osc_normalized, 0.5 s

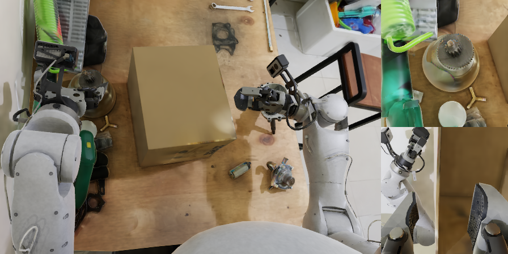R 448 -164 206, 25 96 -11, 6 -13 -99, 48. L 463 245 222, 83 -12 -55, -13 -99 2, 121. Camera 151 192 848, 29 -30 -91, -9 -96 28

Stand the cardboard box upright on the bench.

[0.000, 0.040, 0.001, 0.193, 0.083, 0.060, 0.31, 0.000, 0.000, 0.000, 0.000, 0.000, 0.000, -1.00]
